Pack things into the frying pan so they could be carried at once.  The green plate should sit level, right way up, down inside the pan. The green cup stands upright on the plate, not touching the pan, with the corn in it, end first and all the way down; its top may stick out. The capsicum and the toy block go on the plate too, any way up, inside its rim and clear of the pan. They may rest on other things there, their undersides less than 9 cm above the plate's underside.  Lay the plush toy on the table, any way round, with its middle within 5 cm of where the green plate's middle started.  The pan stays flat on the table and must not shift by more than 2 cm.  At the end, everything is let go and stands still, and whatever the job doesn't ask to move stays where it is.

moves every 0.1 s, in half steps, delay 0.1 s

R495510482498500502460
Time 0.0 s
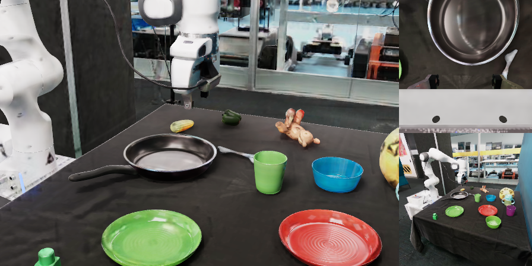C522 R498585514498600500461499408082e392503556

R492518464494500502460
R483538425488500503465
R477554391482498505484
R472568365480498507494
R471576350478496507500
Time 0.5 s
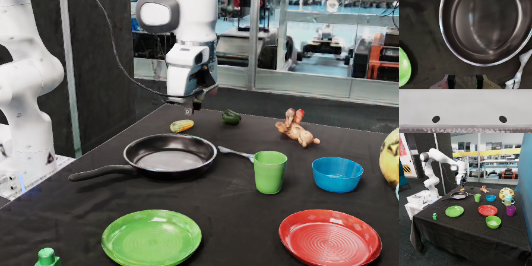C522 R496590504495600495460494409031e394503554

R471580346476496507500
R471580346476496509500
R473580349476496509500
R475580351476496509500
R480576363476494509500
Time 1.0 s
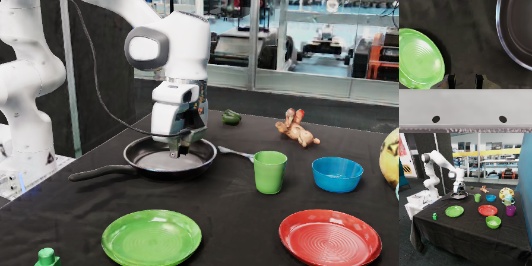C522 R487607474490597479460477411030e404507546

R486574373476494509500
R496564412482496505500
R505556444488498503500
R511532471492500502500
R513512483492500500500
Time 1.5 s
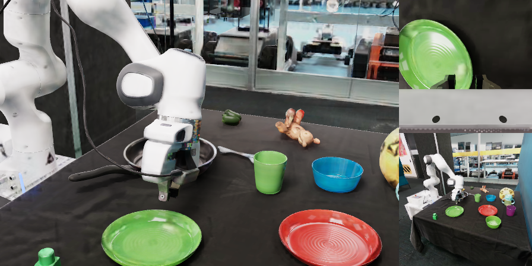C522 R484620460487595472463469412030e412511539

R511498486492500498500
R509492488492500498500
R506492490494502498500
R504492490494502500500
R504494492
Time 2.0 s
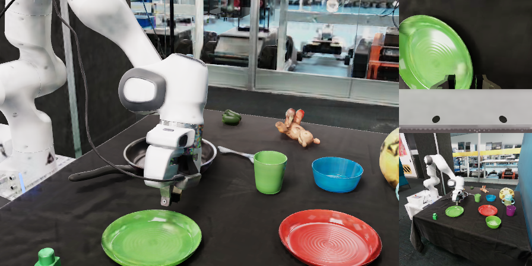C522 R485621459487595470464467413030e414512538

R502496494
hold
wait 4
R502518500
R502534500
R502546500
